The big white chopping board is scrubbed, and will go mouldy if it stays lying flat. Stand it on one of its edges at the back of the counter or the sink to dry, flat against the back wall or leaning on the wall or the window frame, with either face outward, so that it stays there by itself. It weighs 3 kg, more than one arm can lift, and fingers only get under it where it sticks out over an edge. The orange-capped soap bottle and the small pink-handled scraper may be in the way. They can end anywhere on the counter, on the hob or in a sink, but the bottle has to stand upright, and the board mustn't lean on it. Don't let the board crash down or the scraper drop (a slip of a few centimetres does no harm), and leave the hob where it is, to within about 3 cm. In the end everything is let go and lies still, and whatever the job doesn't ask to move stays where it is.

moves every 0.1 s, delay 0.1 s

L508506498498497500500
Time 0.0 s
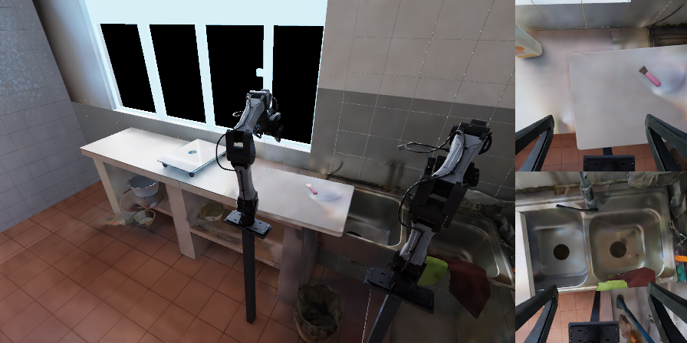C532 R663634436524588541585501448098 L513633528525588540586498449098

L516513497496494501500
L526522495493489501490
L530526497492485502490
L528526500492482502494
L527526502493479502492
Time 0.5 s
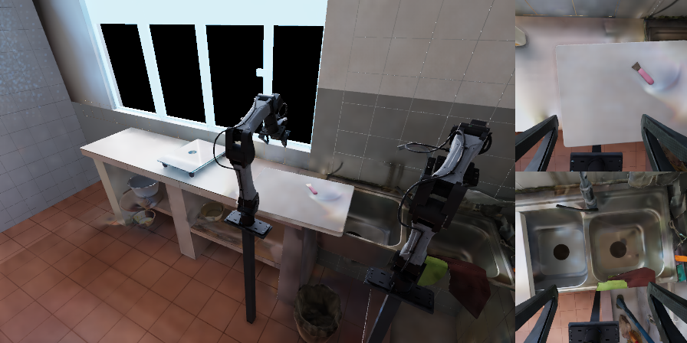C532 R663634436524588541585501448098 L523639524522592533588495453089

L527527501493478502492
L526525500494479502500
L528526500494479502493
L529527499493479502493
L528527498493480502500
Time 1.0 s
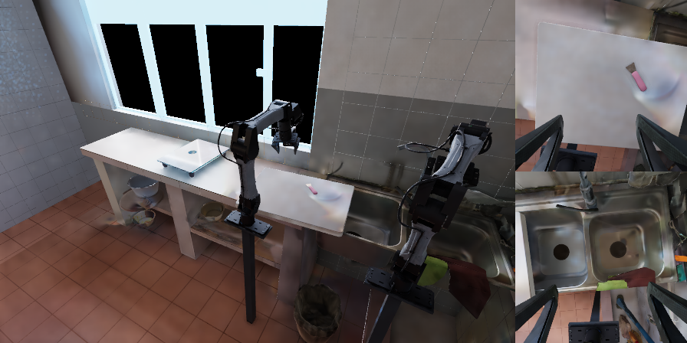C532 R663634436524588541585501448098 L535650523514596525596493472077

L529527498493480503492
L529526498493480503492
L529523498494481502500
L531520499495481501493
L533519498495481501493
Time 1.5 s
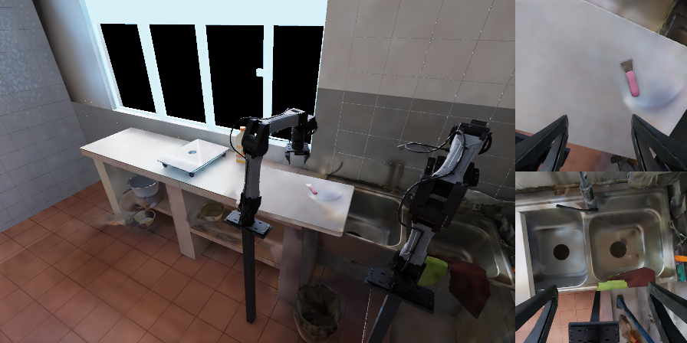C532 R663634436524588541585501448098 L549664520504599514600497494065

L533518497494482500500
L532520495493482501492
L528518494493484500492
L525515493493486500500
L521512493494488500500
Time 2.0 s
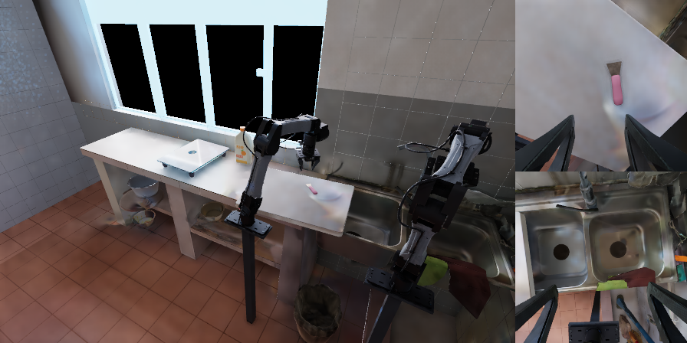C532 R663634436524588541585501448098 L560672520501600508599498512054

L518509494495490500500
L515507493495492501500
L512506493495493501500
L509506493495495501500
L507506493495495502500
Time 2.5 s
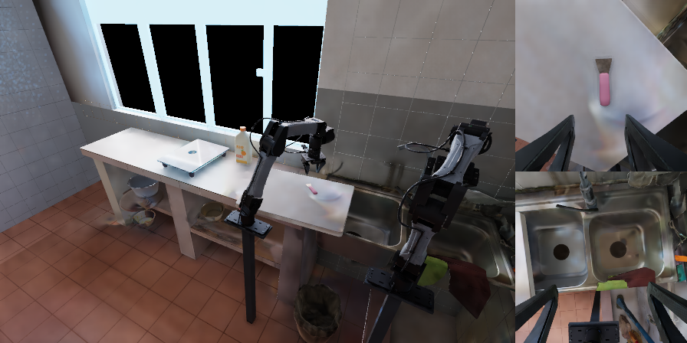C532 R663634436524588541585501448098 L566675519501600504598498522054

L507506493495496502500
L508506493495496502500
L505505492495497502500
L502503492496498502500
L500501493497499502500
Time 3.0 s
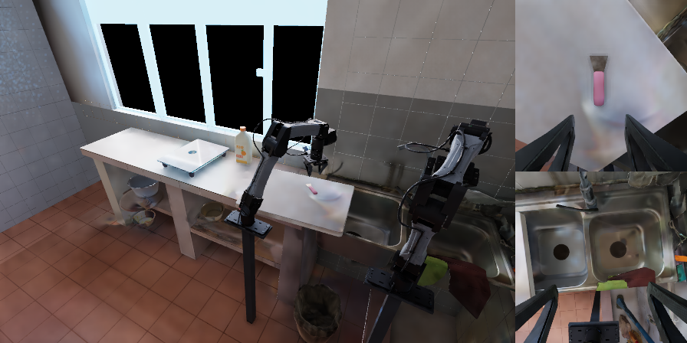C532 R663634436524588541585501448098 L569678519501600502596498526054

L500501493497499503500
L500501494497499503500
L499501494497500503500
L497501494497500503500
L494501494497500503500
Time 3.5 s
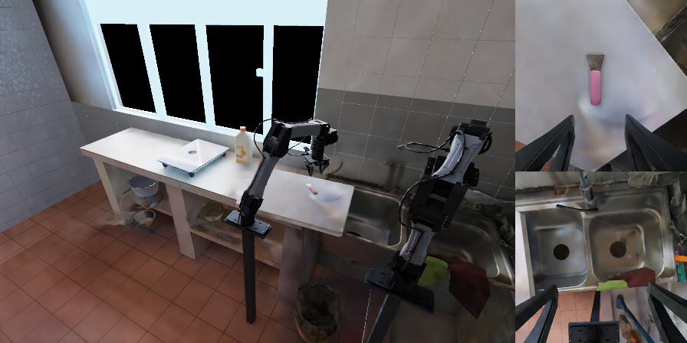C532 R663634436524588541585501448098 L570678519501600502596498527054

L495500495498500503500
L497500497
L498500498
hold
hold
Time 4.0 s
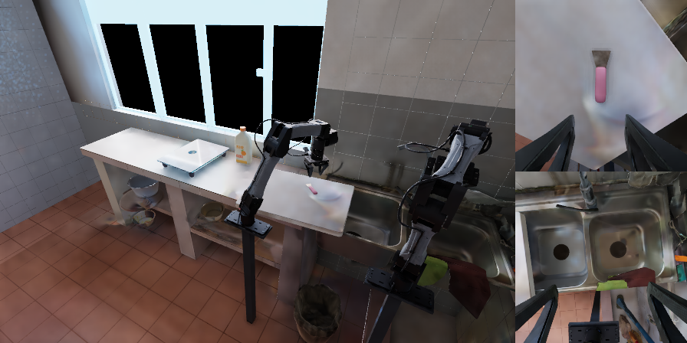C532 R663634436524588541585501448098 L569678517499600500596501527054

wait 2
L500509500500500499495
L501518499500501499495
L501533499500501499493
L505541500501502498500
L509536502503502496500
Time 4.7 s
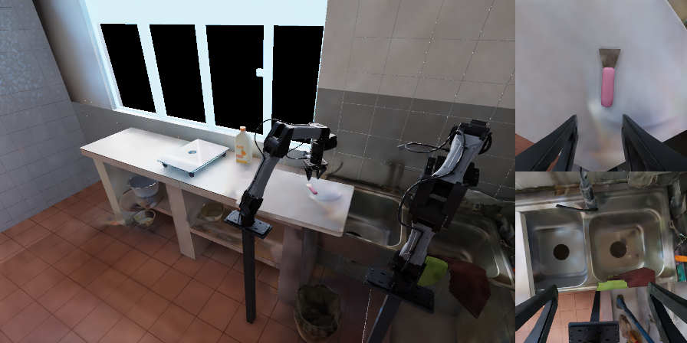C532 R663634436524588541585501448098 L567686516494600497596506527046

L512533504503502494500
L512533506503502494500
L510531506503502495500
L509528506503502496500
L508522505503502496500
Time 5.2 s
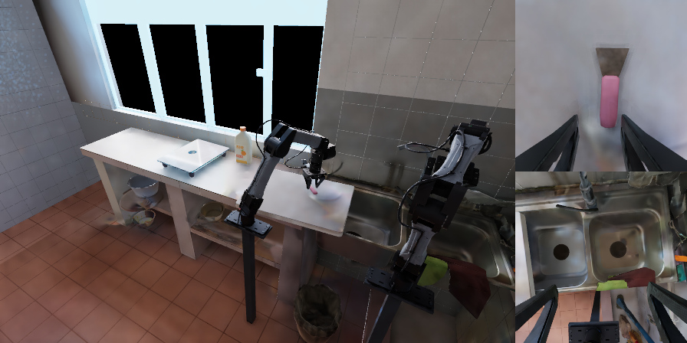C532 R663634436524588541585501448098 L568696515496600497596505526046

L508517505502501496500
L507512504502501497500
L506510503502501497500
L504508502502502498500
L503507502
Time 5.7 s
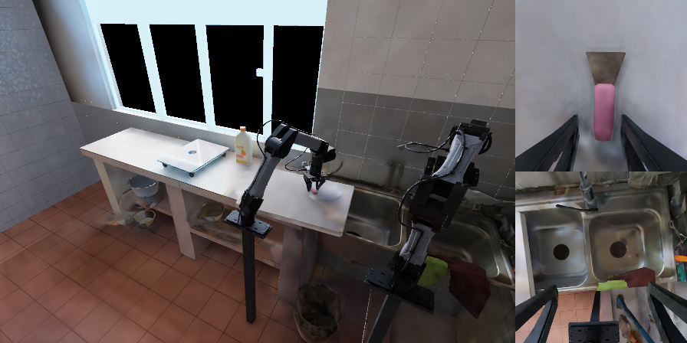C532 R663634436524588541585501448098 L569699516498600498597503526046

L503507502
L503507502
L502506502501501498460
L501504501500501499460
L501501501500501499476
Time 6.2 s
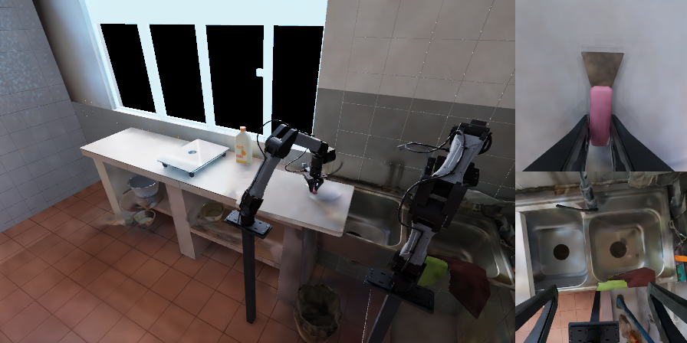C532 R663634436524588541585501448098 L570701516499600499597501526021

L501501501500501499480
L501501501500501499480
L500501501500500500480
L500483501
L500466501
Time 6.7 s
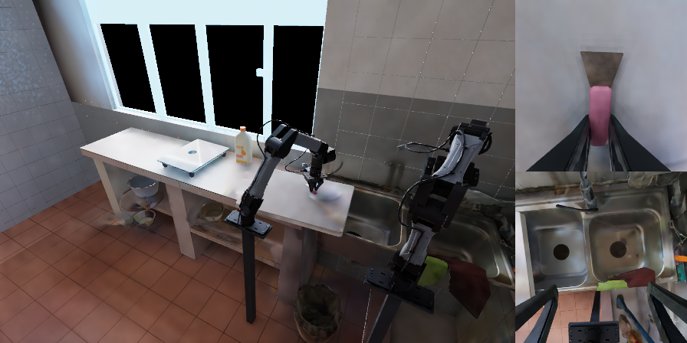C532 R663634436524588541585501448098 L570701516499600499597501525022

L501449501
L499436500
L493450496
L487467493498500503490
L485481491497500504490
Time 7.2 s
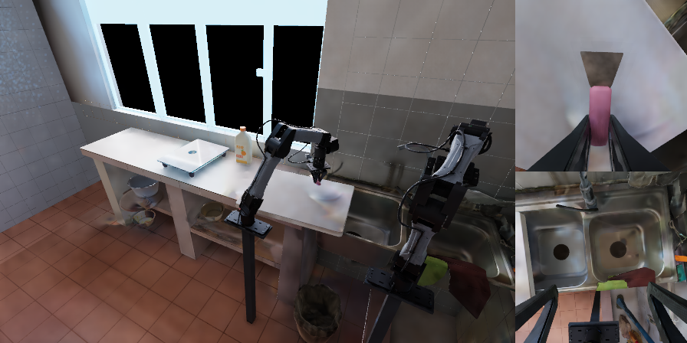C532 R663634436524588541585501448098 L573688518501600501597498525022

L488482493498500503490
L490482495
L492482496
L494482497
L497484499
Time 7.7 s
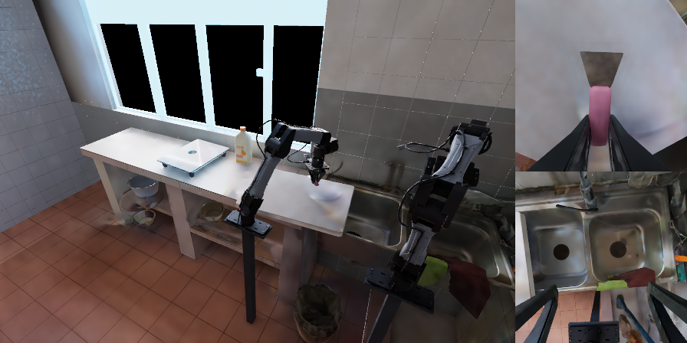C532 R663634436524588541585501448098 L571687517498600498597503524022

L498487499
L499491500
L500496500
hold
hold
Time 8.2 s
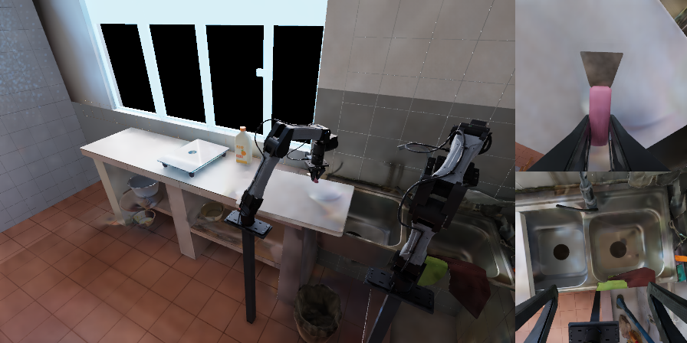C532 R663634436524588541585501448098 L570683516498600499597502524021

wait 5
R493502502501498497500 L490502505500501499490
R486503503502495494500 L479502509
R478504505504492491500 L467503513500504499490
R476499506506492488500 L461503520501504499490
R477496507508492486500 L460505522502506498490
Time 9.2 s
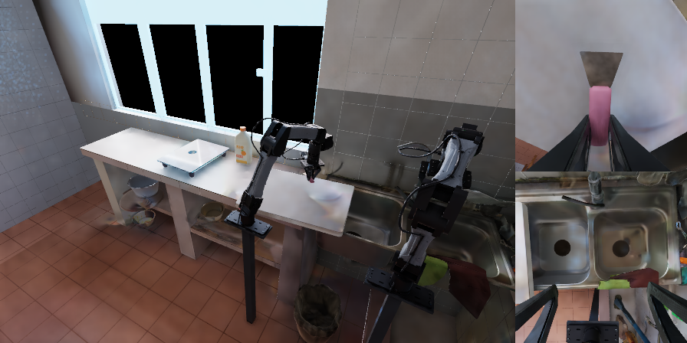C532 R657638437523588542589498454098 L563683517498600497597503524021

R488495507507496489500 L474506516502506498490
R490496507507496489500 L474507515502507499490
R488497509507496488500 L473507517502507499490
R481500510507493487500 L463508519502507499490
R488496507507496489500 L471506516502506499490
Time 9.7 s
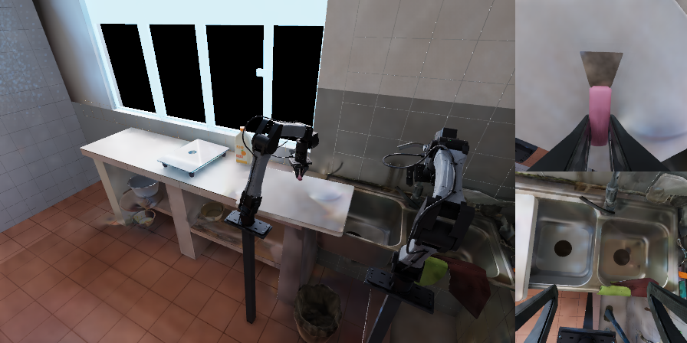C532 R648640438528583549593489466098 L549684523498600497598502520021

R490494507508498488500 L472505516502507499490
R488495509508497488500 L471506517502508499490
R481498510509495487500 L463508518502508499490
R490495507508498490500 L470507515502506500490
R492494507509499490495 L471506515502507499490
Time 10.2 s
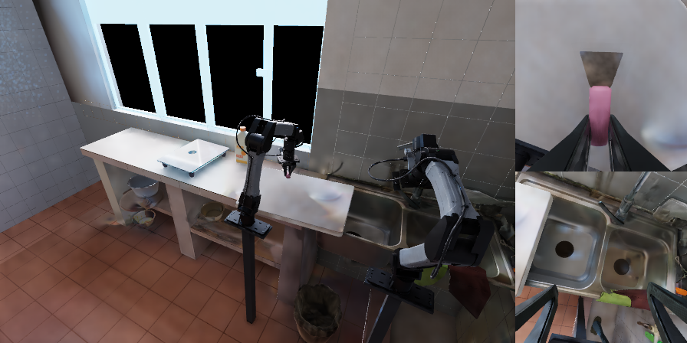C532 R638642440530577556595478479098 L535684529499600497599501516021

R489494508510498489495 L470507516502508499490
R481497509509495488500 L462509518501508500490
R488494507509498490500 L469508515501506500490
R492492508510500490500 L471507515502507500490
R490494508510500490500 L469507515502508500490
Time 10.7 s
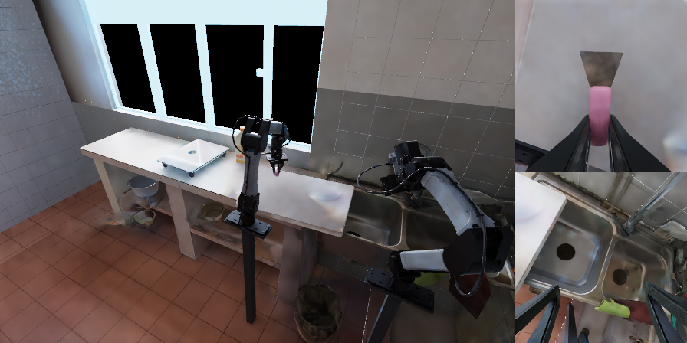C532 R630644442532571563594467488094 L522685535500600497599501512021

R482496508510496489500 L462507518502509500490
R489494507510499492500 L469507515502506500490
R490493507510500491500 L469508514502507500490
R488493508511499491500 L468508514502508500490
R480495508511496490500 L461509517501509500490
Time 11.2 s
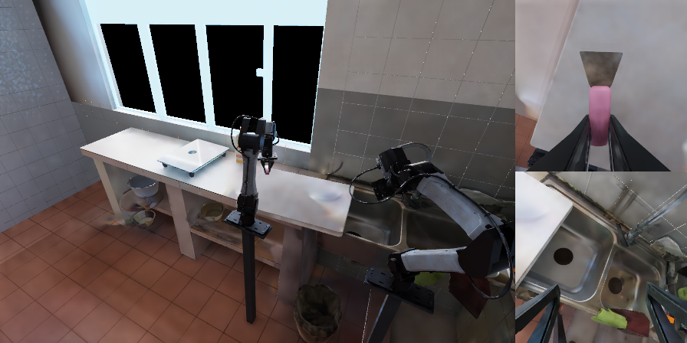C532 R621646444534563570589455497094 L509685540500600498600500506021

R489494507510499492500 L469509514501507500490
R490493507510500492500 L470509516501508501490
R487494508510499492500 L469510518501508501490
R479497509510495490500 L462511523501508501490
R486497508509498493500 L469511521501506501490
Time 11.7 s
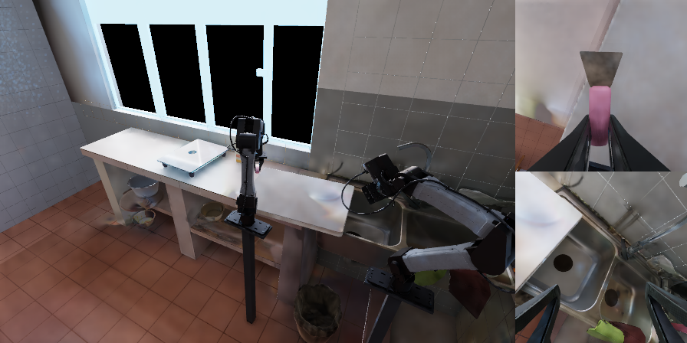C532 R614647445532555577585447502094 L496685543501600499600499501021

R486496508509498492495 L469513521500507501490
R484496509509497491495 L468514521499508501490
R478498509509494489500 L461514525499508501490
R485497507507496491500 L467514519499506501490
R485495507508496490500 L467515516498507501490
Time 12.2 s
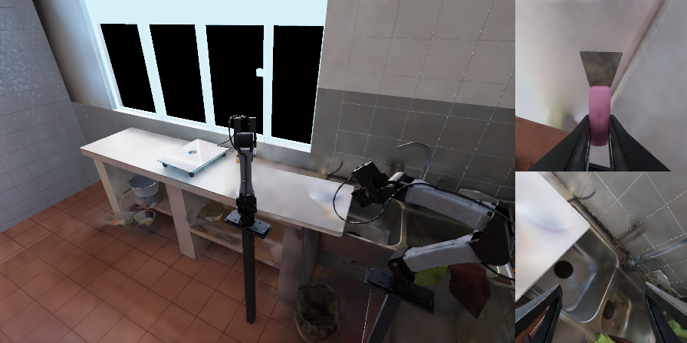C532 R604650447529547583577437509089 L481685551501600501600499497021

R482495508509496490500 L467515516498508501490
R477498509509494488500 L460515520498508501490
R483497507507496491500 L467515514497506501490
R488494506507497493500 L467518512496506500490
R490492506507498494500 L467521511495507500490
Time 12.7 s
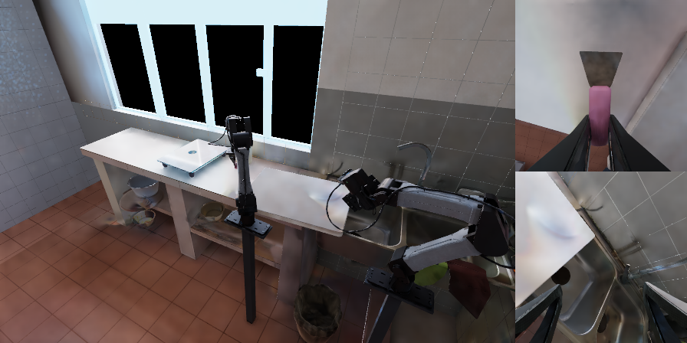C532 R596651449526540588569429512089 L468685557500600504600500492021

R488496505507497493500 L462524513495507500490
R491497504505498494500 L468537508494506500490
R496495503505500496500 L480545502494505500490
R500493502504502498500 L491548501495505500490
R501494501504502499500 L494544502497503501490
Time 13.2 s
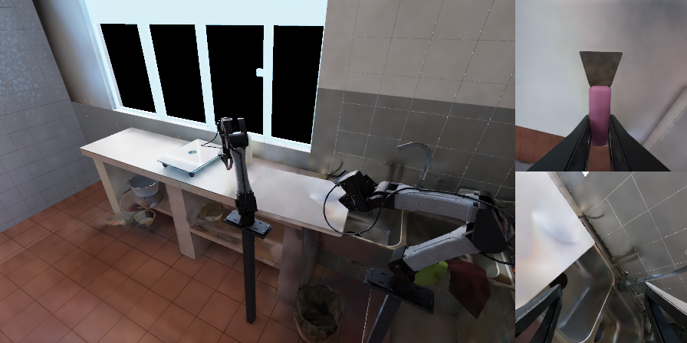C532 R593651450524536590565425513089 L458692561500600501599500487021

R501495501503502499500 L495543503497502501490
R501495501503502499500 L496541503
R501496501503501499500 L497539502
R500497500 L497538500497502500490
L497536500497502500490
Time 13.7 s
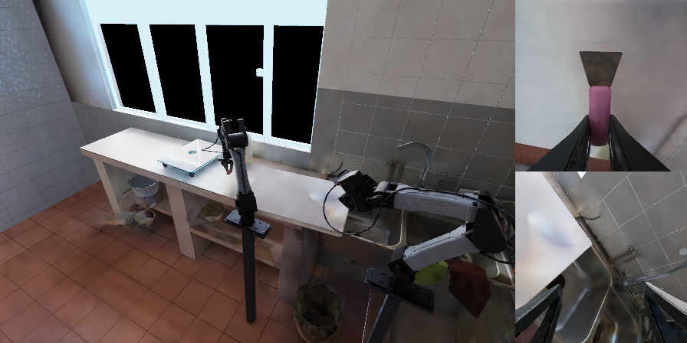C532 R593650451526534591564424510089 L458699561500600501599500486021

L497534500497501500490
L497532499497501500490
L498532498497501500490
L498533497497501500490
L498532497496501500490
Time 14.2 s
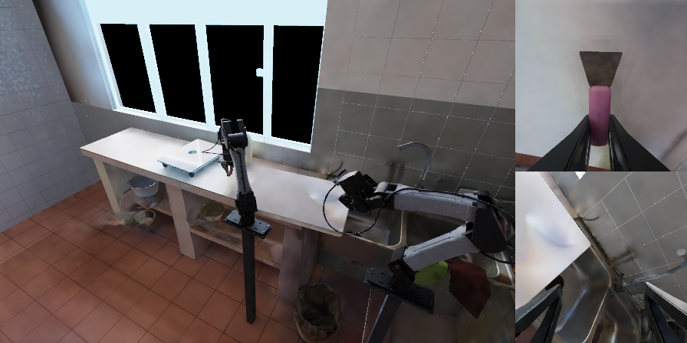C532 R593650451526533591564424509089 L458702562500600502599500486021

L498529497496501500490
L498527497496500500490
L498525497497500500490
L498524497496501500490
L498524496496501500490
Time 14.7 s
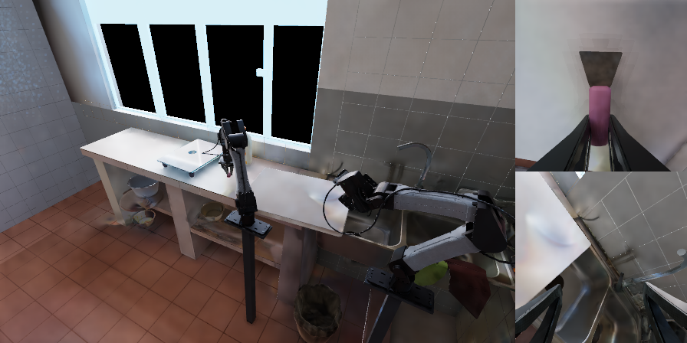C532 R593650451526533591564424509089 L458703562500600502599500485021

L498521496496500500490
L498513497
L498504500
L498501501
hold
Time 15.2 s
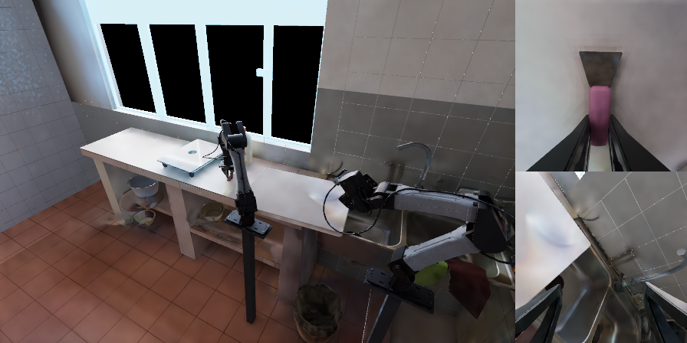C532 R593650451526533591564424509089 L458709561501600499599499485021

L499501499
L499500498
L499500498
L499500498
L499500498
L499500498
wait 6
R492505500500498498500 L500500499500500500515
R485510500501496495500 L500500499500500500515
R473517500503493491495 L500500499500500500523
R466521502505491488495 L502500500500501500511
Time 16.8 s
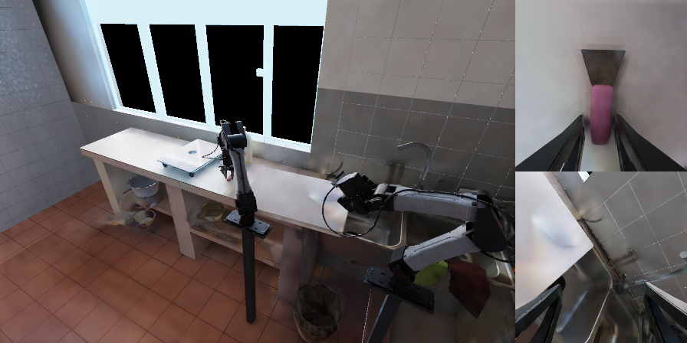C532 R589653450522533592561422513087 L457709561500600499599500486040

R470516503506493489500 L503500501500501499506
R469512504507493490500 L503490501
R467509504509493491500 L503480501
R469509504508494492500 L503476501
R471510503508494492500 L503462503
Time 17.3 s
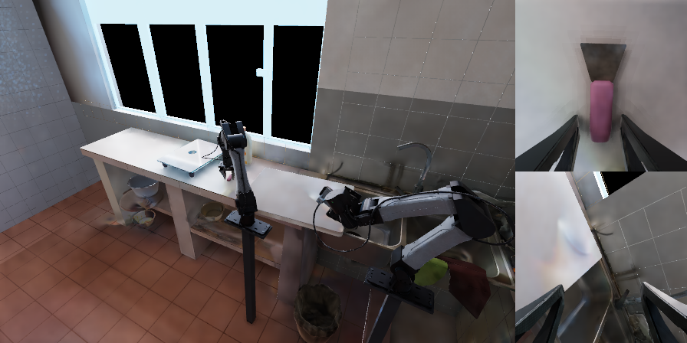C532 R576664449513527596544412519085 L457708560500600497599499486045

R471506504508494493500 L503450504504501500500
R470508503508494493500 L504440504504501500500
R477504503507496495500 L504445502505501500500
R477505503507496495494 L509440500509502499509
R475506502507495495494 L515438495513503497508
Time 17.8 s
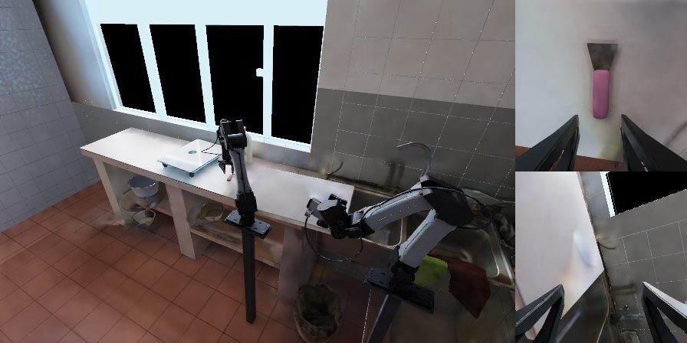C532 R567670449506521598533407518083 L457699561501600496599499486047

R469512502506493492500 L520434493515503496500
R478507501505495495500 L519447494513503496500
R475509502506494495500 L525454491514504494500
R471513502506492494500 L530460487516505492500
R470518501505492492500 L530462488517505492500
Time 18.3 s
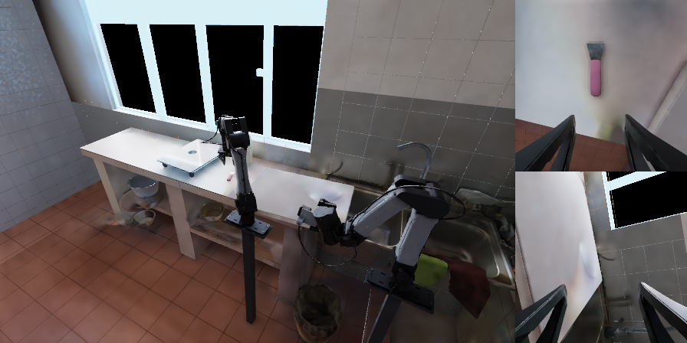C532 R557676450499515599520403515079 L461684555503600507599499484053

R472523501505491492500 L530454497523505493508
R474525502506490495500 L531451503527505493508
R475528503505489495500 L532454503526506493505
R480532503504490496500 L533454503527506492505
R484531504503491498500 L533453504527506492500
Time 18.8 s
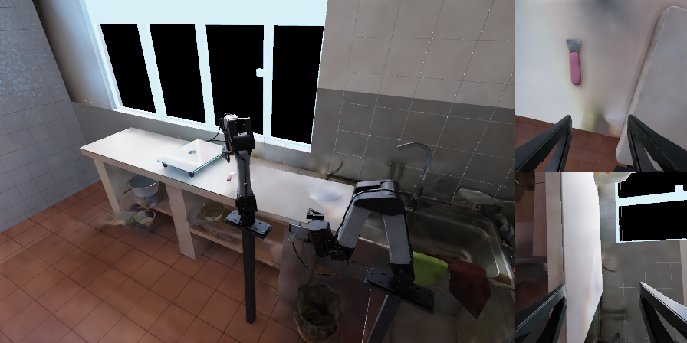C532 R550689450493513599504401513079 L469674548508597522598496481061

R488532505502492499500 L532454503527506492500
R490528505500494500500 L534451502528506492500
R489522506499495501500 L536448500530506491500
R490514507499497503500 L533452502527506492500
R491509507500498503500 L533449501528506491508
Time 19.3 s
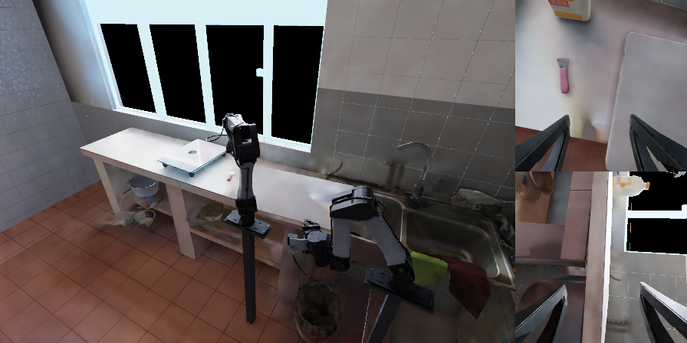C532 R547703449486515598495401514079 L479662543516588544596495474065

R494505507500499503500 L534448501528506490508
R495503506500499503500 L532453500526505491500
R496502506500499503500 L534448499527506491500
R496502506500499503500 L535446498529506490500
R496502506500500503500 L531450498527506491500
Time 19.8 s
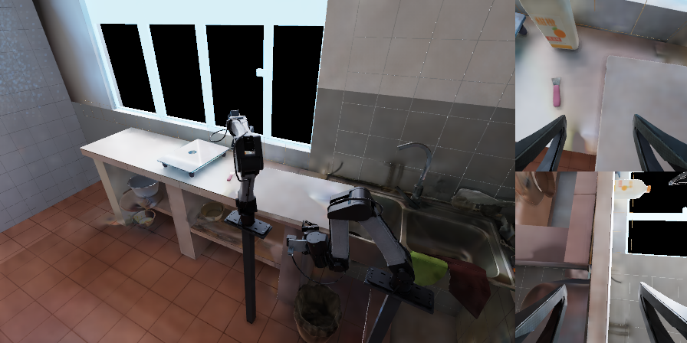C532 R547703449484515598495401515079 L488652539524576560595495469072

R497502505 L532447496528506490508
R497502503 L534443495529506490508
R499502501 L531447496527506491500
L530446496526506491500
L526449497525505491500
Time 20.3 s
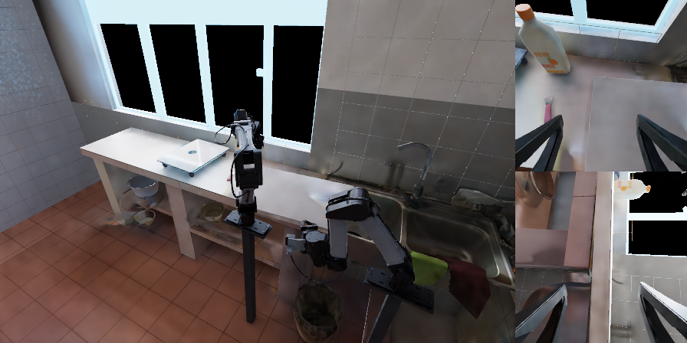C532 R546704451484515598496401515079 L497642534531560574593496464079

L525452497523505492500
L521454496522504492500
L517456497521503493500
L513459498520502494506
L512462499518502495506
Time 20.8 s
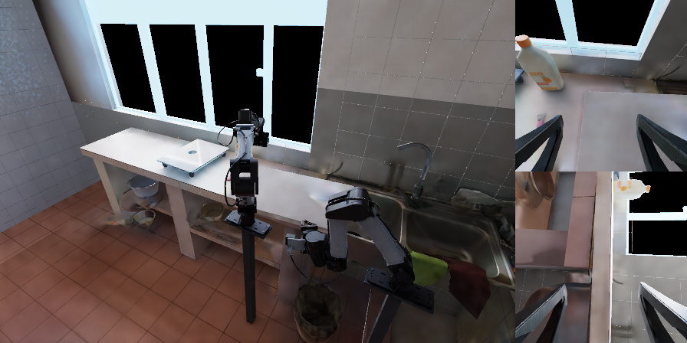C532 R546704451484515598497401515079 L503636532537550578591495460080

L510462499518502496500
L510462498517501496500
L509463497517501496500
L509462497517501495500
L506465499516501496500
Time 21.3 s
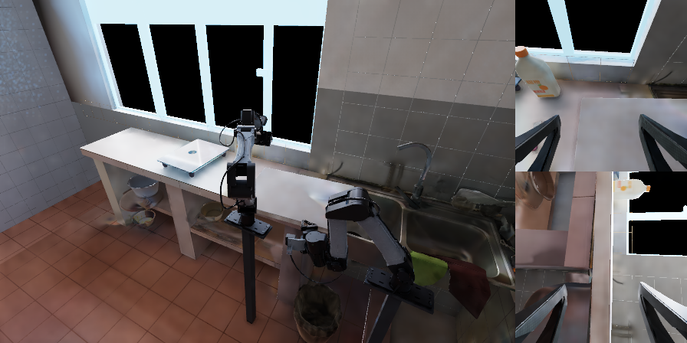C532 R546704451484515598497401515079 L506633531540545580590496457084

L505468500515501496500
L504469500514500496500
L504470499514501497500
L504469499514501497500
L504469499514501497500
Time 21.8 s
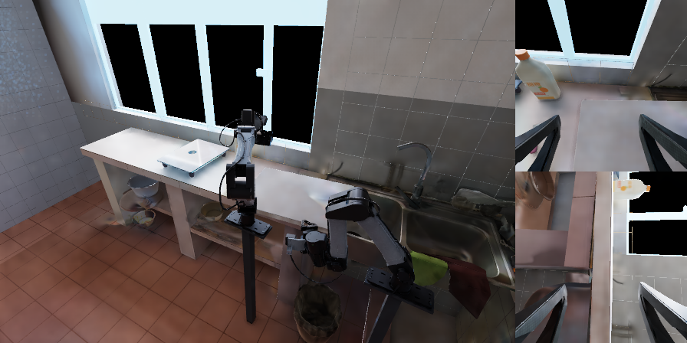C532 R546704451484515598497401515079 L506632531540542581590496458084

L504472499512501497500
L503479501509501498500
L502487503506500498500
L501491502504500499500
L500495501
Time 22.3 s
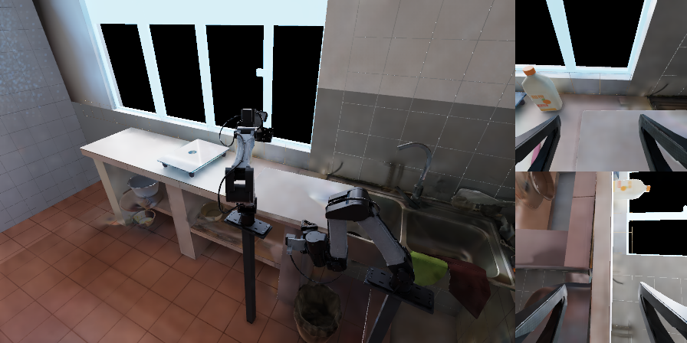C532 R546704451484515598497401515079 L507626531541533585590499457084

hold
hold
hold
hold
R498501511501500499489
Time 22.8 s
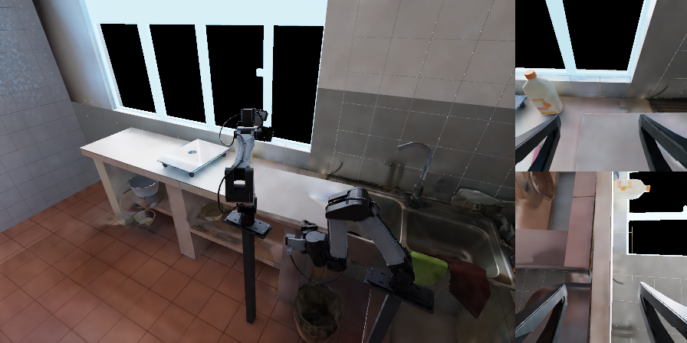C532 R546704451484515598497401515079 L507625531541532585590499457084

R496501522501500499489
R494502531501499498486
R491501532502498497491
R488501530502496496487
R487502528502495495491
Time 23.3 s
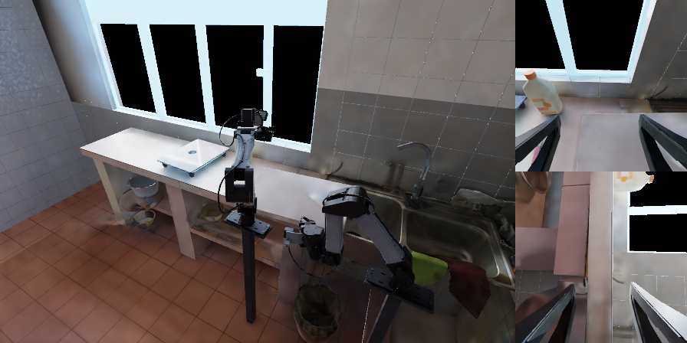C532 R546705461489514598498401514058 L507625531541531585590499457085

R489500518502495496500
R491500508501495496500
R492500499500495497500
R493499497500495498500
R494499498500496498460
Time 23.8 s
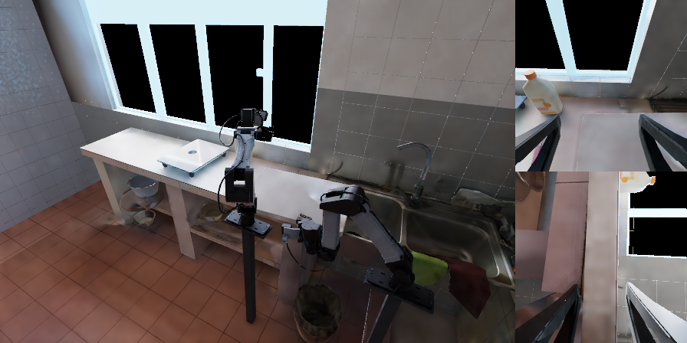C532 R544706468488513598496401513052 L507625531541531585590499457085

R495499498500497498460
R496499498500497498467
R497499498500498497471
R497499498500498497471
R497499498500498497471
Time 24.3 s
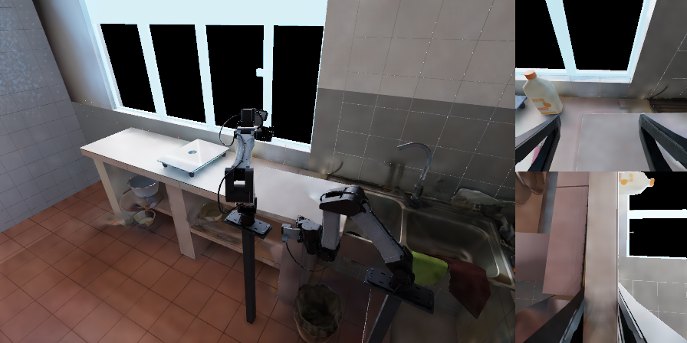C532 R544706468487513598497401513030 L507625531541531585590499457085

R498487500500497499490
R499475502500497501490
R499464502499496503490
R498453503500496505490
R496459503501496504490
R494466502503497503490
R493471502504498503490
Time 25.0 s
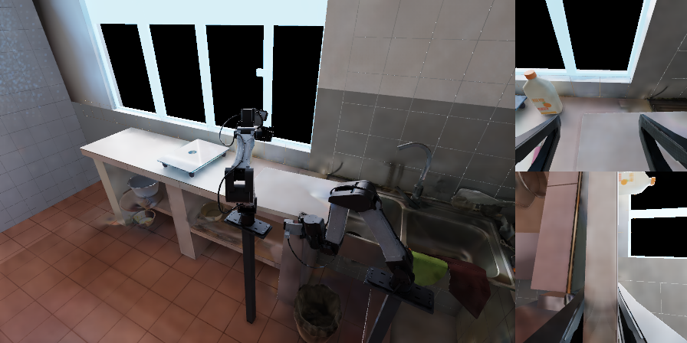C532 R545701468485517597500402517030 L507625531541531585590499457085

R493472502505498502490
R494472502505498502490
R494472502505498502490
R494473502505498502490
R494475502505498502490
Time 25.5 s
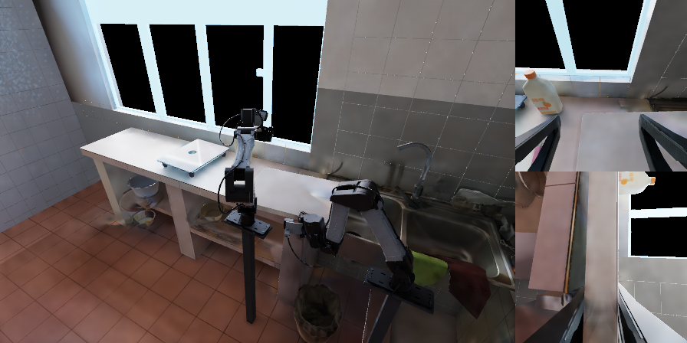C532 R546700469485518597499402518029 L507625531541532585590499457085

R493478502505498503490
R493481501505498503490
R493484501504498503490
R493486501504498503490
R493488500504498503490
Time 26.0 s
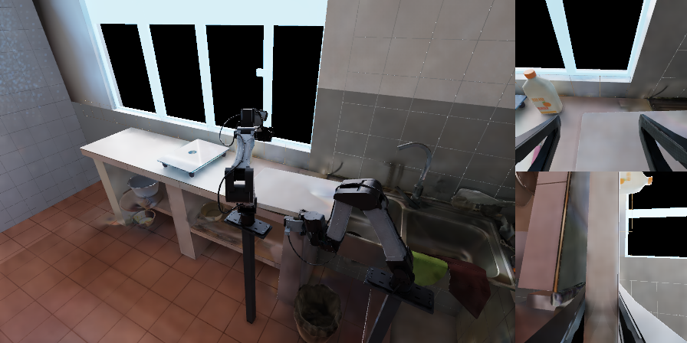C532 R546697469485517598499401517028 L507625531541532585590499457085

R493490500503498503490
R494492500502498503490
R494494500502498503490
R494494500502498503490
R496488505500499504490 L501500499499500497500
R498483510498501505490 L501500497497499493500
R502474521495507505490 L502500494495499486490
